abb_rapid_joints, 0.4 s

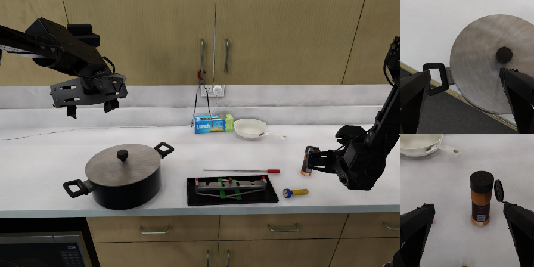R joints -6 29 51 -1 -67 0, 452 -350 174, 96 -12 -24, -13 -99 -1, 67. L joints -14 -13 33 51 43 -74, 398 300 344, 64 38 -67, 49 -87 -3, 67. Camera -189 44 591, 88 -3 -47, -3 -100 0
T_ROB_R: MoveAbsJ [-6.0,29.4,50.6,-1.3,-66.6,0.3], vmax, fine, tool0;
T_ROB_R: g_MoveTo 67.0;
T_ROB_L: MoveAbsJ [-13.9,-13.3,32.9,50.7,43.3,-73.9], vmax, fine, tool0;
T_ROB_L: g_MoveTo 67.0;

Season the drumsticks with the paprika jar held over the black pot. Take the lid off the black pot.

T_ROB_R: MoveAbsJ [-7.3,39.0,43.5,-1.6,-67.0,0.5], vmax, fine, tool0;
T_ROB_L: MoveAbsJ [-8.9,-3.0,25.4,34.8,39.1,-54.0], vmax, fine, tool0;
